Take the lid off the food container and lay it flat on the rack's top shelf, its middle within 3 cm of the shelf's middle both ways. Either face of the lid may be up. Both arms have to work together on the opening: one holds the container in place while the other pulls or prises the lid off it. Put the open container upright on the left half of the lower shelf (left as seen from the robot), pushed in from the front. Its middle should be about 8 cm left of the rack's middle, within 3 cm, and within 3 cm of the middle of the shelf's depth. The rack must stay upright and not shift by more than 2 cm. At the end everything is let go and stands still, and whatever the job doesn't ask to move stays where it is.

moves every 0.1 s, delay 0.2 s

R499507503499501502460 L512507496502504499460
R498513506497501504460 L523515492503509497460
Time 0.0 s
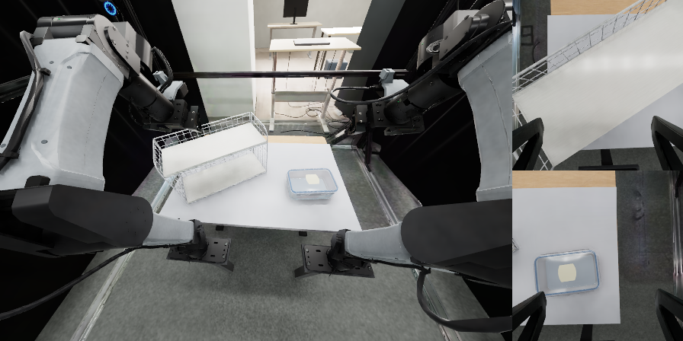C551 R578566338505588548600499493098 L442566346505588547600499491098

R498517509497502506460 L533519488505513496474
R497517512498503507460 L537518486506514494491
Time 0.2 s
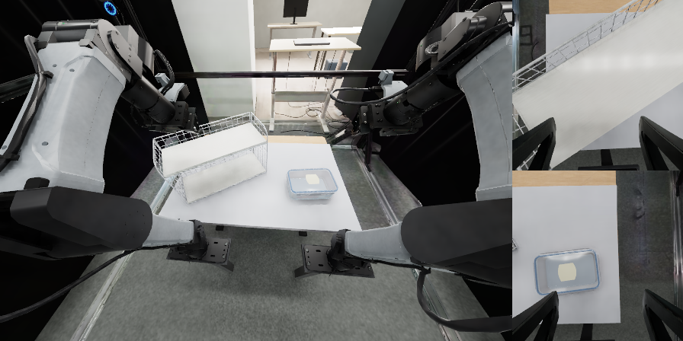C551 R578569338504589545600499493059 L444569345507588547599499488059

R495516512498503507468 L539518486506515494500
R494517513498503509487 L540519487506515493500
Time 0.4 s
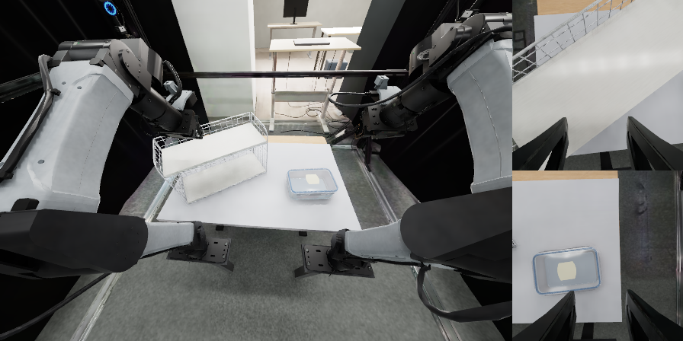C551 R578572339502590543600501492027 L449573343512586549598498481050

R493520514498503510500 L540520487506515493500
R492522515497503510500 L539520486505515493500
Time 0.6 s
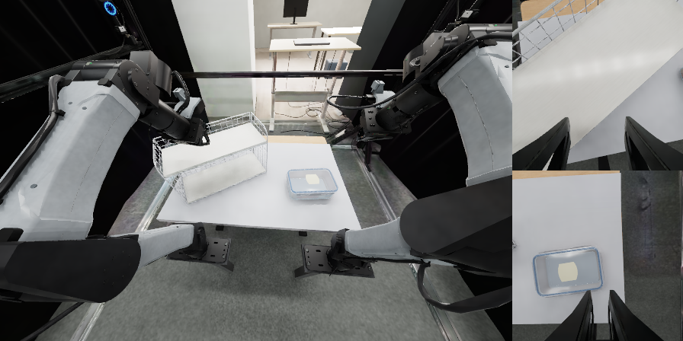C551 R578575341500591541599504490014 L455576341518584551596497472050

R492522514497504511500 L538520486504514493500
R492521515497504511500 L539520486504514493500
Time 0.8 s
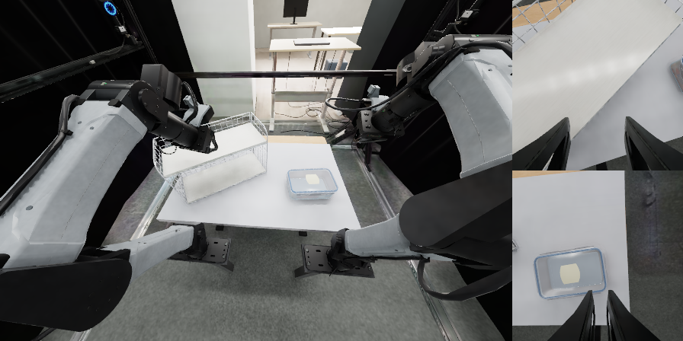C551 R577579343497592539599508489014 L462580339524582552593495464050

R492521514497504511500 L538520486504514493500
R492521515497504511500 L537521485504514493500
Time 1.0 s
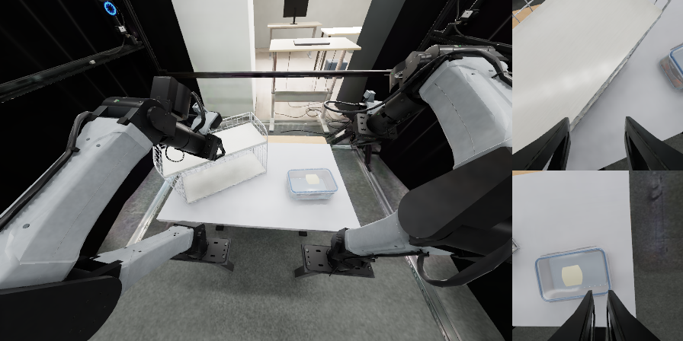C551 R577583345494593536598512487014 L468584337531580552590494456050

R492521514497504511500 L537521485504514493500
R492521514497504510500 L536521485503514493500
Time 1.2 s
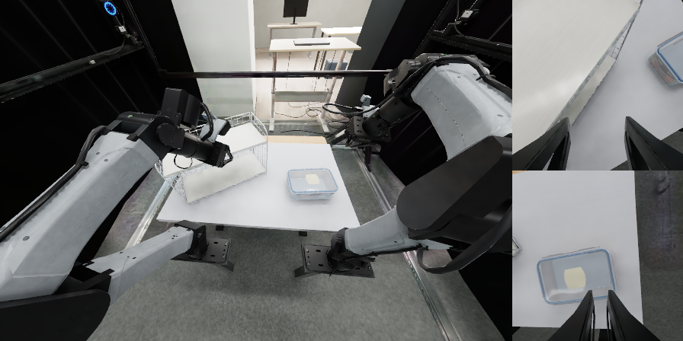C551 R576587347490594534598516485014 L473587335537577552586494449050

R492521514497504510500 L536522486503514493500
R492521514497504511500 L536522486503514493500
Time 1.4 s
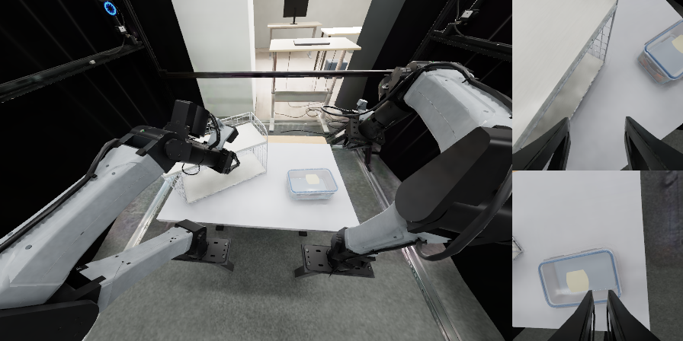C551 R576591348487594531597519483014 L479591333543574551581493441050

R491521514497504511500 L536523485503514494500
R491522514497504511500 L535523485503514494500
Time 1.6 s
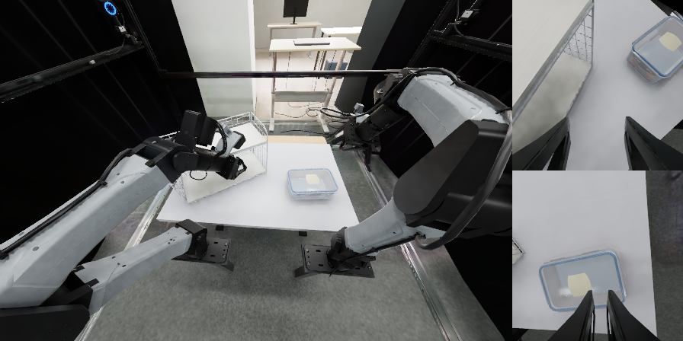C551 R575595350484594529596522481014 L485595331550571550576493435050

R491521514497504511500 L535525486503514495500
R491521514496504511500 L534525486503514495500
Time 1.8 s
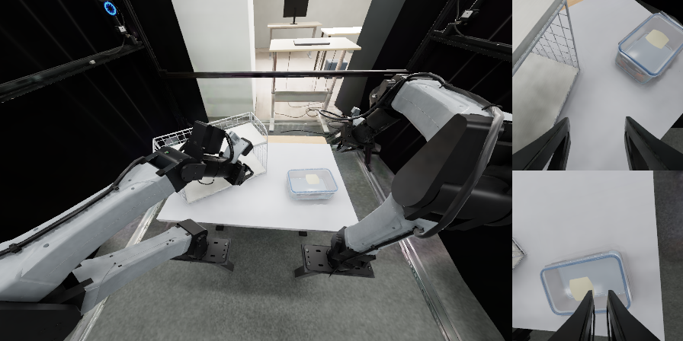C551 R574599352480594527594526478014 L491599329556568548570493429050

R492521514496504511500 L534527487503514495500
R492521514497504510500 L533530488502514496500
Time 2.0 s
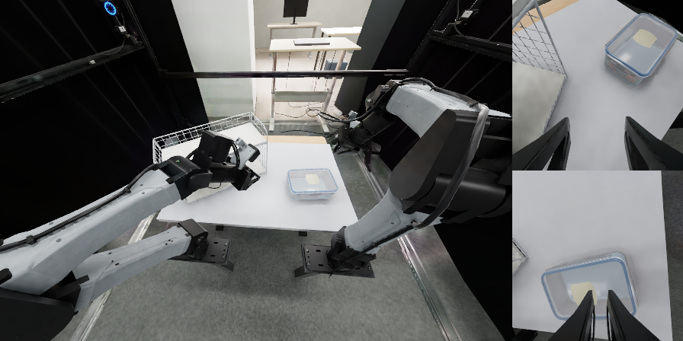C551 R574603354477594525593529476014 L497602328562564546564494423050

R492521514497504510500 L532534487501515497500
R493513510498503508500 L521523489500511498500
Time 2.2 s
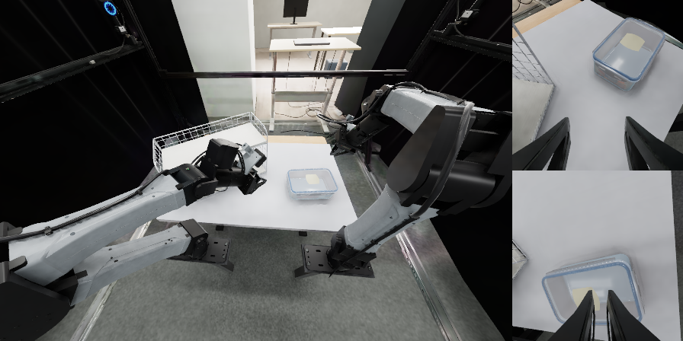C551 R573607356473594523591532474014 L503606327567560544558495419050

R493514510498503508500 L520524491501511499500
R492516512498503509500 L525525494504513497500
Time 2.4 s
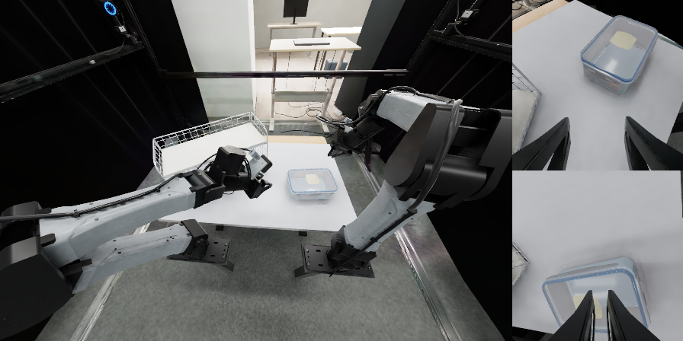C551 R572610357470593521589535472014 L507613326569561539553494416050

R492519513497503510500 L527530493504515497500
R493515510498503508500 L518529490501512500500
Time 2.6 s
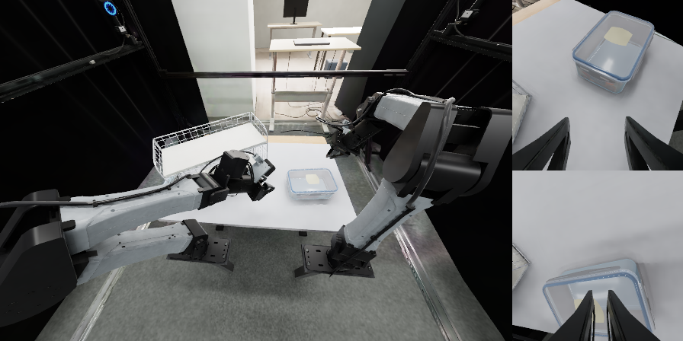C551 R572612358468593520588537471014 L511613327574555539549496413050

R494510510499503507500 L515523490501511500500
R494507509500503506500 L516515493502510498500
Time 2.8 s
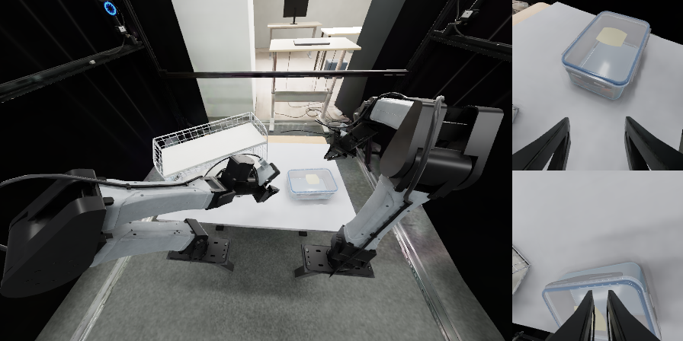C551 R571616359465592517586539468014 L514621326575556535544496410050

R494509509499502506500 L515517493501510499500
R495508509500502506500 L512517492501509500500
